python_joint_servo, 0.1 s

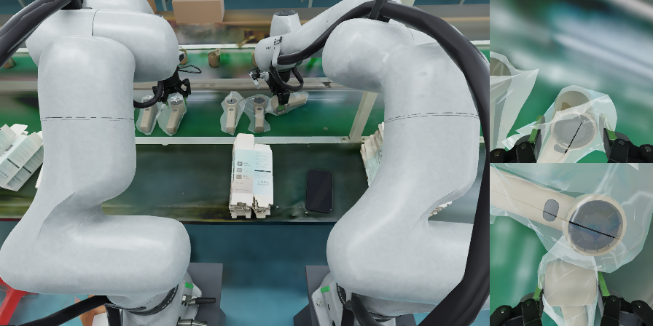R joints -4 55 21 -76 -20 125 -88, 714 -85 16, -5 0 -100, 93 36 -4, 55. L joints 1 47 8 -88 -7 135 -8, 701 329 24, 1 2 -100, 37 -93 -1, 63. Camera -110 5 717, 59 4 -80, 3 -100 -3
right.servo_j([-0.064, 0.963, 0.360, -1.324, -0.350, 2.178, -1.537])
right.gripper.move(0.055)
left.servo_j([0.019, 0.816, 0.144, -1.536, -0.127, 2.352, -0.142])
left.gripper.move(0.063)

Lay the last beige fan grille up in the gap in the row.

right.servo_j([-0.045, 0.993, 0.346, -1.282, -0.357, 2.175, -1.532])
right.gripper.move(0.014)
left.servo_j([0.031, 0.846, 0.136, -1.501, -0.138, 2.364, -0.131])
left.gripper.move(0.071)
